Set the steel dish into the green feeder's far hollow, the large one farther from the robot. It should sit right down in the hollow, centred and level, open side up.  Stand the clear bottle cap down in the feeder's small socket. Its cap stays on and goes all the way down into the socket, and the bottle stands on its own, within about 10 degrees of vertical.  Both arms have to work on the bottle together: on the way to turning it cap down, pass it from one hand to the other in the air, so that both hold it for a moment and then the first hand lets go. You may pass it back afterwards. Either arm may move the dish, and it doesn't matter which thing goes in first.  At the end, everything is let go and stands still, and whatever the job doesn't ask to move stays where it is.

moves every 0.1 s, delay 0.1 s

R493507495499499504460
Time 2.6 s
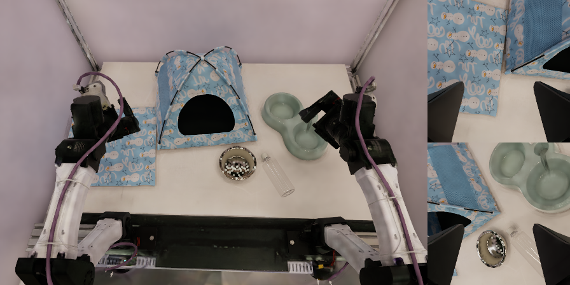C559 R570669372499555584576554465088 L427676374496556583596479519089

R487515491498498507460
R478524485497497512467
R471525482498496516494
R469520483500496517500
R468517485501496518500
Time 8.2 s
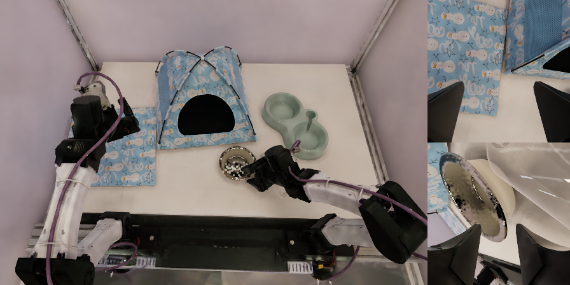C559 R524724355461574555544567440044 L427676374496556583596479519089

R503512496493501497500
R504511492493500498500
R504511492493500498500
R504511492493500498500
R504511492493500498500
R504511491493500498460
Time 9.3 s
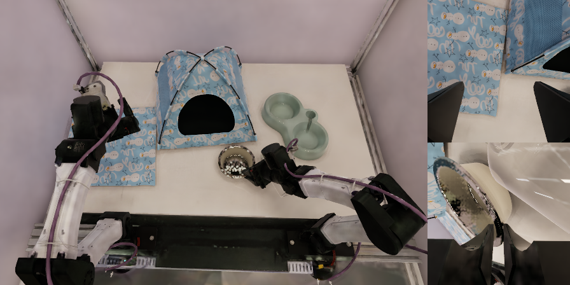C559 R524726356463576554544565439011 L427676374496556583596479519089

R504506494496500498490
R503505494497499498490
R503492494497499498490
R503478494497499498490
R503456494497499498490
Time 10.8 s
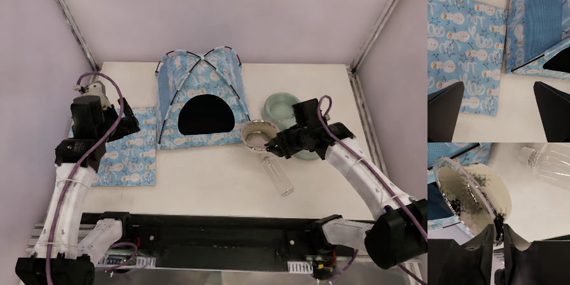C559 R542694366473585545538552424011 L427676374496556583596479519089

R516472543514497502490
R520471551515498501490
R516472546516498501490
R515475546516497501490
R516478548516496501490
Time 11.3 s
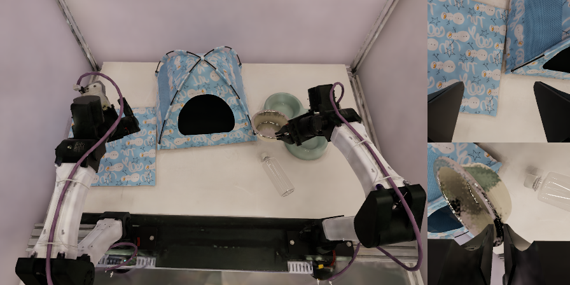C559 R550693375473586544536551422011 L427676374496556583596479519089

R520480557516497501490
R517480550516497500490
R515481551517496499490
R515481554519495499490
R519483562519495500490
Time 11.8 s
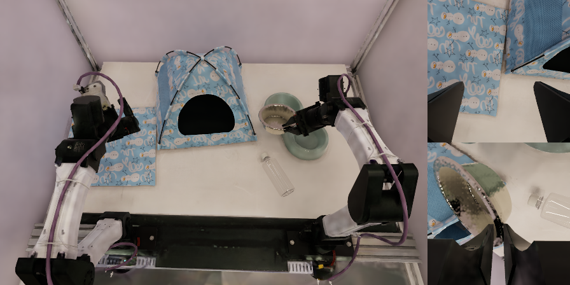C559 R557696385472586542534550420011 L427676374496556583596479519089

R517484555519496499490
R517485555519496499490
R515483554520496499490
R516481557520496499490
R515480551520496498490
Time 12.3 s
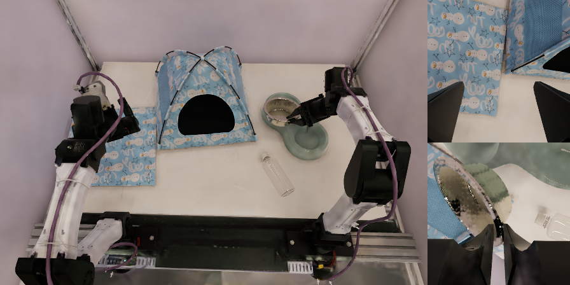C559 R564700396470586541533550420011 L427676374496556583596479519089

R513480546519496498490
R510478542519496498490
R510478543519496498490
R511480540518497498490
R510480538518497497490
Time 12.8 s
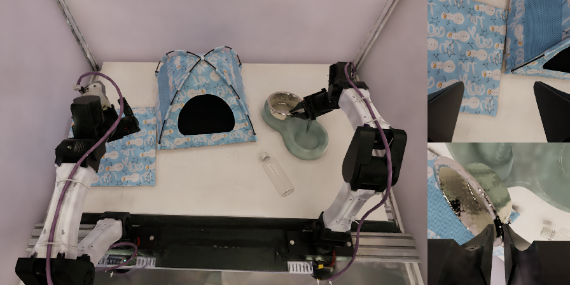C559 R567703403469586542533551420011 L427676374496556583596479519089

R507477534518497497490
R507476534518497497490
R508476535518497497490
R509478535518497497490
R509480535517497497490
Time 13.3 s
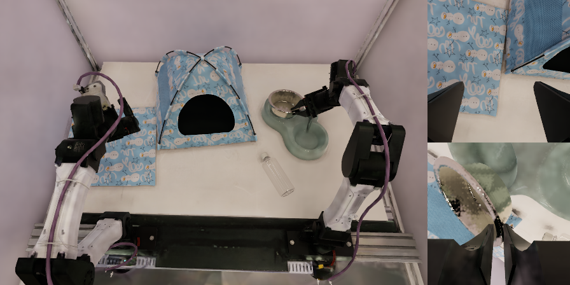C559 R569703406469585542533551421011 L427676374496556583596479519089

R507479531517497497490
R506477530517497497490
R505476527517497497490
R505475527517498497490
R505476527517498497490
R505476527517498498490
R505477526517498498490
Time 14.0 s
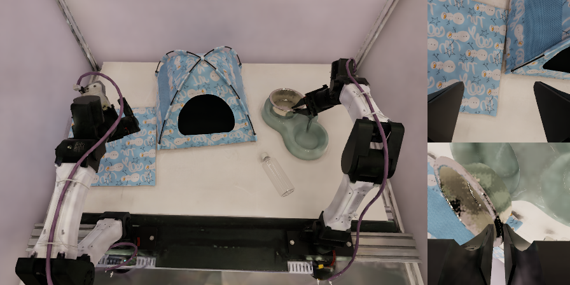C559 R570703408469585544534553422011 L427676374496556583596479519089

R504480522515498498490
R502484517512499498490
R500487512509499499490
R500489508506500499490
R499491505504500499490
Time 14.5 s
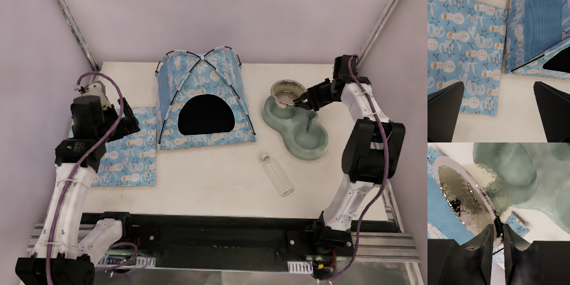C559 R571700413470580552536560429011 L427676374496556583596479519089

R499493502
R500494500
R500496499
R501497498
hold
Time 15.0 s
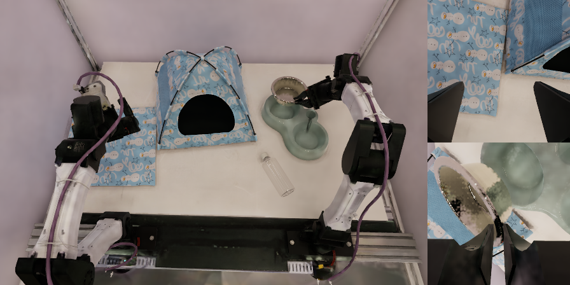C559 R571698414470579554536562430011 L427676374496556583596479519089

hold
R500503499
R500503499
R501503499
R501503499
R501503499
R501503499
R501503499
R499513499502500498490 L510503499498500499500
R497523500505500495490 L520506497497500498500
R496531500505500495490 L533510495495500497500
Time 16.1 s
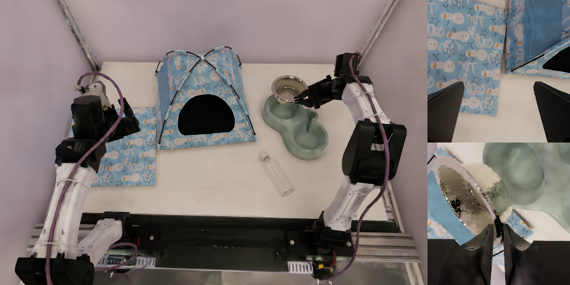C559 R571699414472578556537562431011 L429676374497557582596479518089

R495532500504500495490 L539513494494498496500
R496526504504499496490 L537514494493495496500
R498522506503500497490 L535514494493493496500
R498524504500500498490 L533512495493492496500
R498529502497499499490 L534508495494492496500
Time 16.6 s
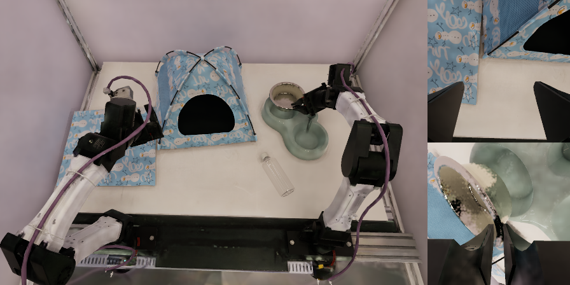C559 R571706414475578558539563433011 L447684371503565576596477515089

R497529499496499500490 L523501498497492496500
R497533497494499500490 L524501499498492496500
R496533496494499500490 L526502498497492496500
R496533496494499500490 L535505497496494496500
R496530496494499500490 L528503498497495497500
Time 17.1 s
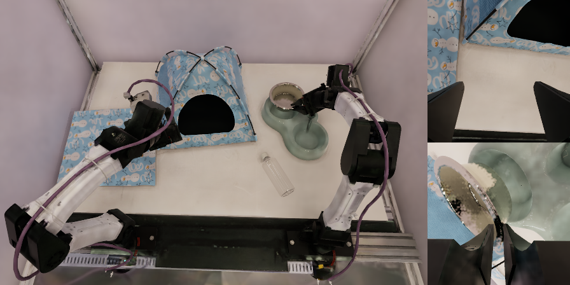C559 R571709415475578557539562432011 L461687369505571571595475519089

R496531496494499500490 L526504498497494497500
R496531496494499500490 L528503498497493496500
R496532496494499500490 L537504497496495496500
R496530496494499500490 L528503498497495497500
R496527496495499500490 L527504498497495497500
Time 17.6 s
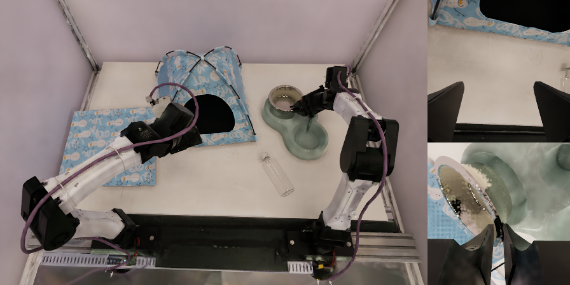C559 R571712415475580555539560430011 L475692366507576565594473521089

R496523496496499500490 L528504498497494497500
R496521496496499500490 L537505497496495496500
R496521496496499500490 L529505498497496497500
R496520496496499500514 L528506497496496497500
R496517496496499500500 L530505497496496497500
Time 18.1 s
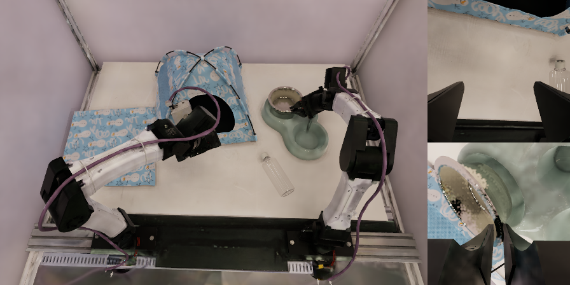C559 R571714415475580554539559430011 L486696365509579561592471525089

R498512496497499500500 L540505496495497496500
R500505497498500500490 L532505496495498497500
R500500497499500500507 L530508494494497497500
R501498496499500500509 L532507493494497496500
R501496496499500500512 L541508492493498496500
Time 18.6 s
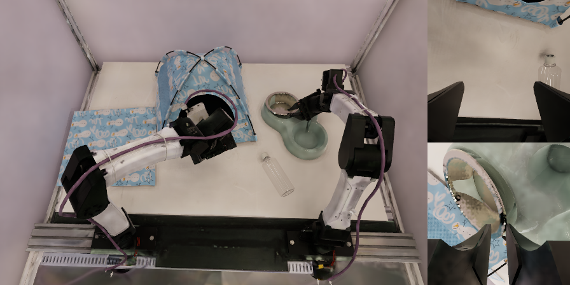C559 R570717414475582552540558429029 L500699364510582556591469529089

R501496496 L533507492494499497500
R502493495499500500519 L532509492493499497500
R502491494499500500519 L532508492493498497500
R503488492499500500514 L540508492493498496500
R503488492 L532508491494499497500
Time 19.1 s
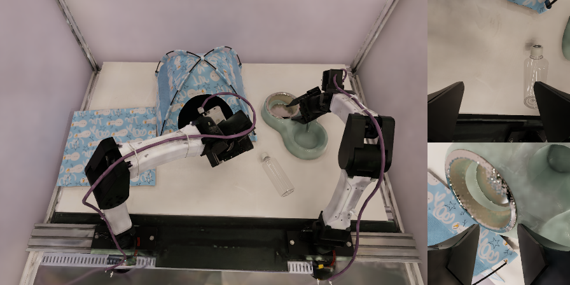C559 R570717414475582552540558429048 L515703363515585551589466531089

R504482490 L531510489493499498500
R506476487 L532509490493499497500
R508470485 L540508492492498496500
R509461484501499500540 L541512490492499497500
R510458483502500501540 L535512489492499498500
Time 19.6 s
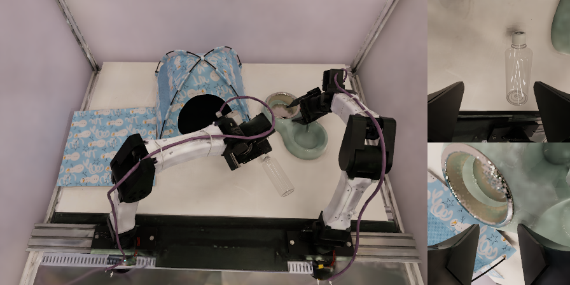C559 R570714412475583551540556428059 L530708360519588544587464534089

R510460484501500501530 L527510489493499499500
R507465488 L517506491494499499500
R503466491 L513503492495499499500
R502467493 L511503493496499500500
R502467493 L512503493496499500500
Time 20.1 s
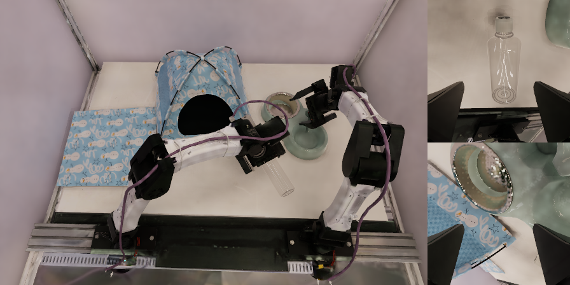C559 R573708409476583550540555427088 L539711359521589540586464536089

R502466494502499501500 L511504493496500501500
R502468494503499501500 L508505492497500501500
R502469494503499501500 L505504493497500502500
R502470494502499501500 L504503494497500501500
R502469495 L506502494
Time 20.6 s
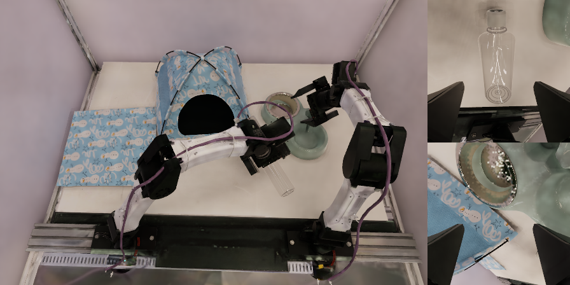C559 R573704408476583550540555427088 L543712358522590538585464537089

R502470496503499502500 L504502494
R502474495503499502500 L503502495
R502478494 L501501495
R501479495 L500501495
R501479495 L499501495
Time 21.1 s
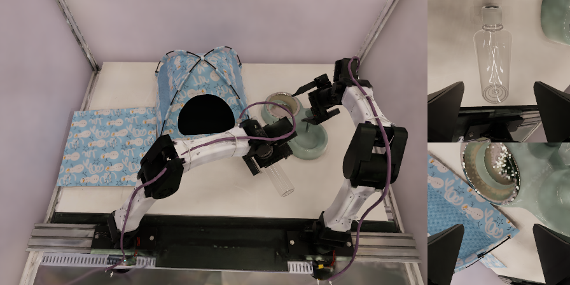C559 R573702408475583550540555427088 L544712358523590537585463537089

R501479496 L499501495
R501480496 L499501495
R501485498 L499501497
R500494499 L499501498
R499502499
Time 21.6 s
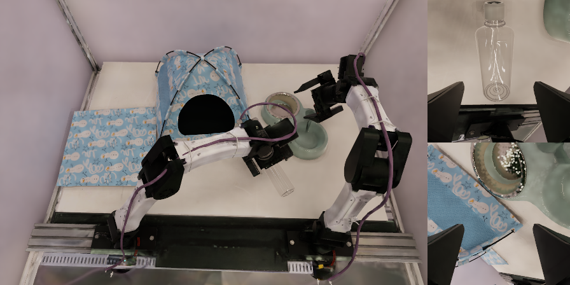C559 R573695407474581553540559430088 L544712356521591536586465538089

R500506500
R500505501
R500505501
R500505501
R500505501
R500505501
R500505501
R500505501
R500505501
R500504501
R500503501
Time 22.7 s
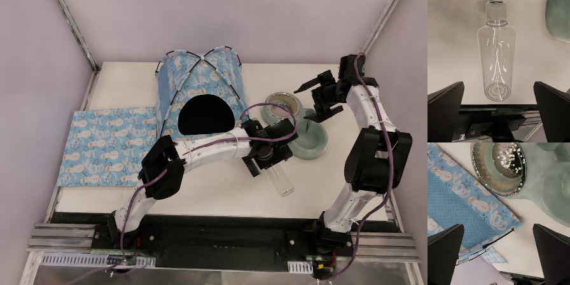C559 R573696407474581552540558429088 L544713356521591536586465538089

hold
hold
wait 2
L503511504499499501493
L506523506498498503493
L509534508497498504495
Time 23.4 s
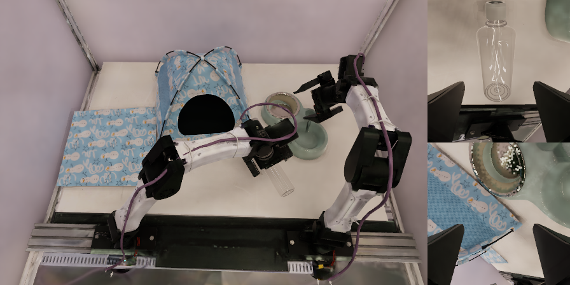C559 R573696407474582551540558429088 L545714357521591536586465538083

L508541507496498506500
L504536506497498505500
L504527505497499504500
L501519505498499503500
L503514505
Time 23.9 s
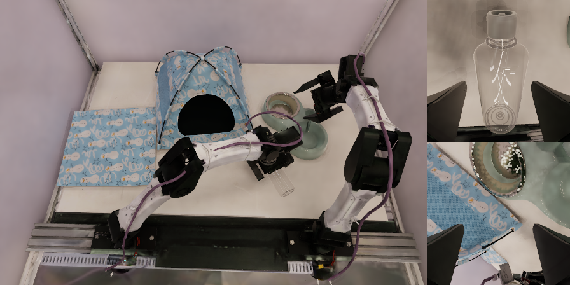C559 R573696407474581552540558429088 L548728358515593533587472540082

L499510503
L497507502
L497503503
L498501503
L498501503
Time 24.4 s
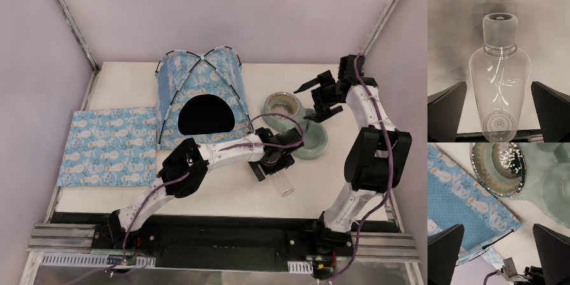C559 R573696407474581552540558429088 L549730358514594532588473540082

L498501503
L498501502499499500460
L498501502499499500460
L498501502500499501470
L498500502500499501486
L498500502500500501486
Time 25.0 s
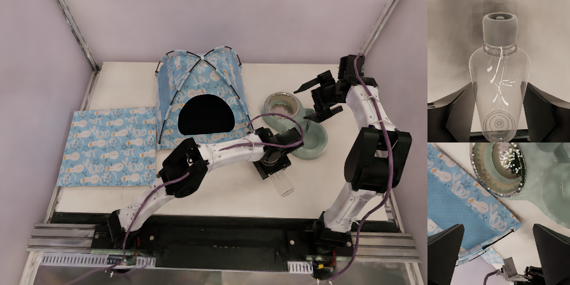C559 R573696407474581552540558429088 L549730358514594532588473540056

L498501501500500501486
L497500500
L498500500
L498488499501500499490
L498475499502500496490
R497498495502500499500 L499460500504500493490
R493496491505501499500 L499446500505500491490
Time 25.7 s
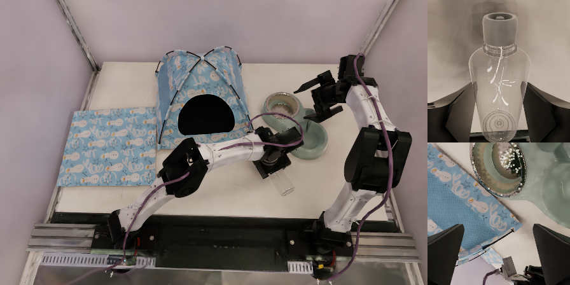C559 R573696407474581552540558429088 L548730359514594532587473540056

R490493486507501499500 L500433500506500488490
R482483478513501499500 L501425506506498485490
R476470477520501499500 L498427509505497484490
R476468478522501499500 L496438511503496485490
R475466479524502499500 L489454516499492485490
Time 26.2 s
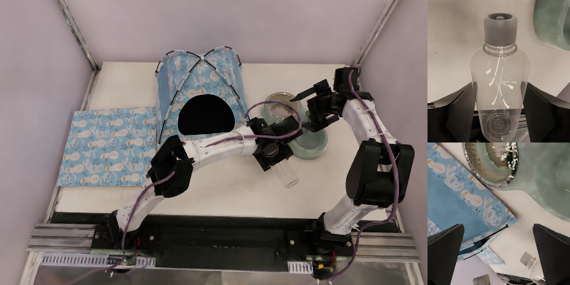C559 R567696397475577559540564434088 L549711361525590537582460541056

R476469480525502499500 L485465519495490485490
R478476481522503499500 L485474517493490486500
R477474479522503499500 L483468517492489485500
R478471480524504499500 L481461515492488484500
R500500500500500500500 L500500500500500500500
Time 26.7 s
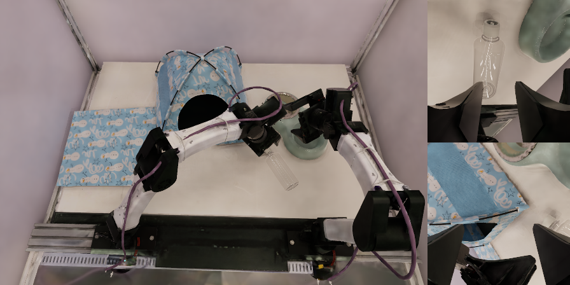C559 R557689387476561576542577451088 L541706370528590533571457556042

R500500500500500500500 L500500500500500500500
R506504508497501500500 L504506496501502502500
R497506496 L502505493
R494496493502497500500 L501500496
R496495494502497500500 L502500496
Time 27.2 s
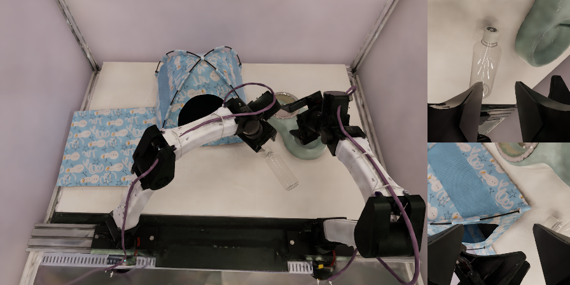C559 R558690388478562576540576450088 L540705372528590533569457559042

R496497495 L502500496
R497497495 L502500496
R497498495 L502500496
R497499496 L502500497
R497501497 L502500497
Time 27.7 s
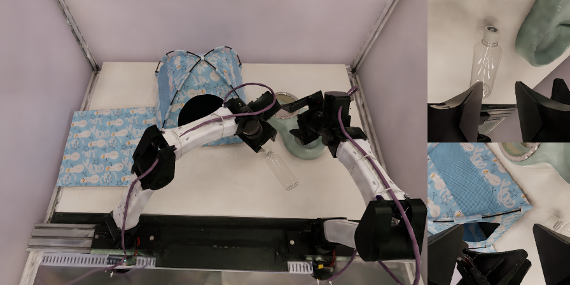C559 R558689387477560576540577451088 L540705371528590533569457558042

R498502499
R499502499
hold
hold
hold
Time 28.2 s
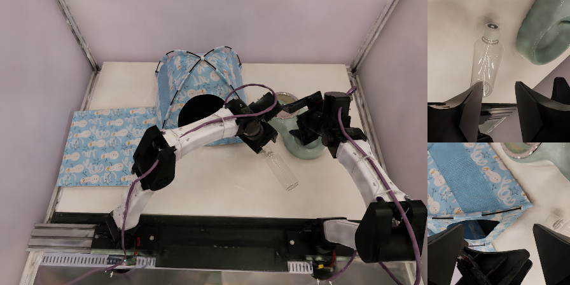C559 R557689387476560576542577452088 L540705371528590533570458558042

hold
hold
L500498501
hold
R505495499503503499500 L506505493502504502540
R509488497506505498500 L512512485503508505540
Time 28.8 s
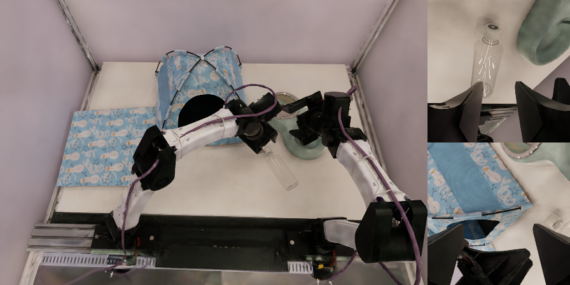C559 R557689387476560576542577452088 L540706371528590533570457557052

R517476495513508496500 L518519477504511507536
R524463495519511494500 L522525473503513508509
R528455494523514493500 L520524478503511508506
R528452495525516492500 L516518487503508506500
R525453493526517492500 L509507497503504503500
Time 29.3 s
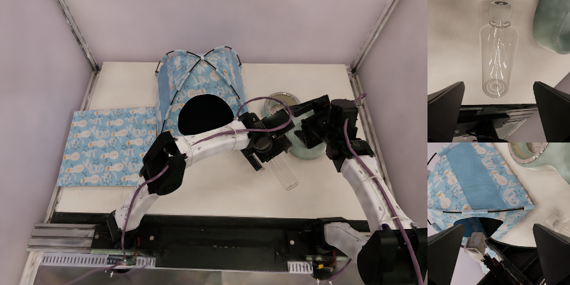C559 R560681382482550585542582461088 L546713361525591532581462545088

R521454490526518491500 L504500502502502502500
R515455487524517492500 L505509505501500502494
R512455486523517493500 L509520507500500503494
R514466494517515495500 L507523505499500504495
R514474496514514496500 L507528505498500504500
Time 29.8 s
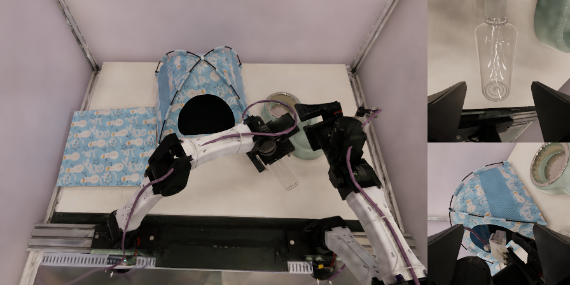C559 R562666374497524597546587480088 L549718361523591533583464542082

R515480498511513497500 L507524505499500503500
R511480496510512497500 L509518506499499502500
R510483498508509498500 L508511505
R511481499509509499500 L507510505
R511484500508509499500 L504510503
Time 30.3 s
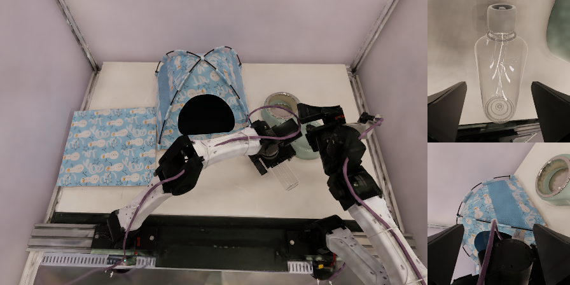C559 R563662372505516599548586483088 L551725362520593532584467543082

R509485500507508499500 L504510504500499501500
R507486500506507499500 L505510504
R509487501505506500500 L506510504500499501500
R508489502505506500500 L506509505
R507489502505505501500 L507509505
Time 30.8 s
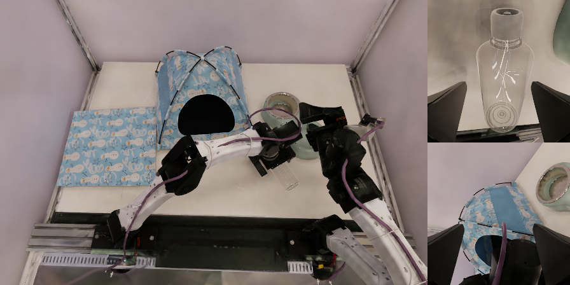C559 R564661371508513599549586484088 L551728362519593531585468543082

R507490502504505501500 L505509504
R506491502504504501500 L504506503
R505493502503503501500 L504503503
R503494502502502500500 L504501503
R502497501 L504501503
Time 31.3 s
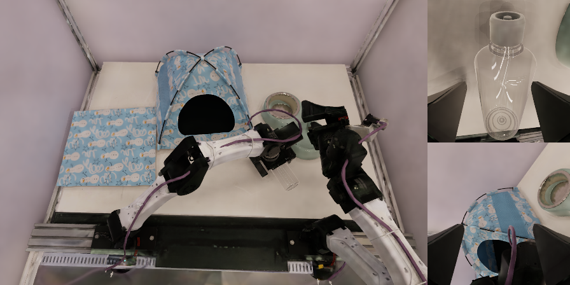C559 R565658371512510599547587486088 L552730363518593531585469543082

R501498501 L504501503
L503501502
L501502501499499501460
L499502500499499501460
R500498499 L498501500499499501470
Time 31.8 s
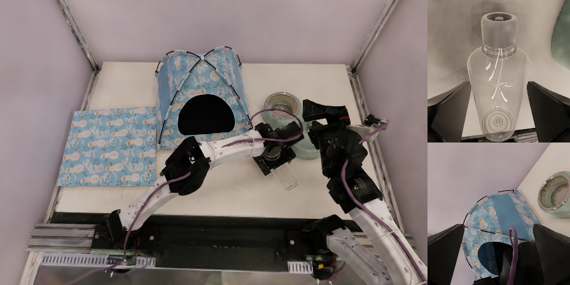C559 R566658371513509599548587486088 L554730364519593532584468543057

L496501499499500501486
L496501498499500501486
L496501498499500501486
L496501498
L496501499
L496501498
L496501498
L496501498
L496501499
L496501498
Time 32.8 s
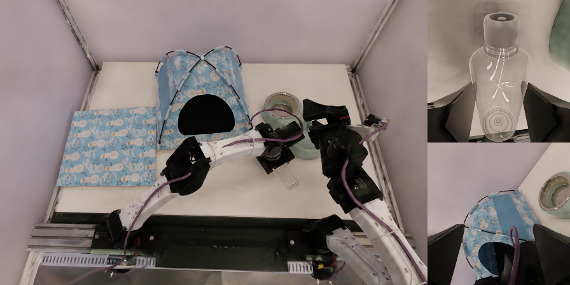C559 R566657371513509599548587486088 L554730364520593532584467543057

L497501498
L497501498
L498500499
L498500499
L498500498
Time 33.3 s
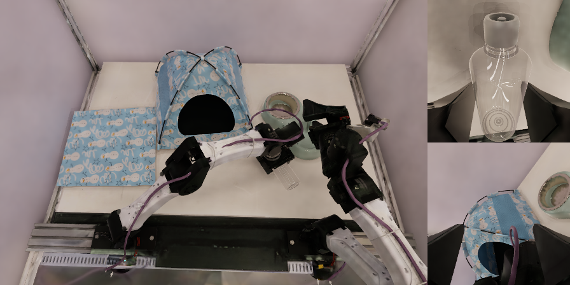C559 R566658371513510599548587485088 L554730364520593532584467543057

L498500498
L498500498
L498500499
hold
hold
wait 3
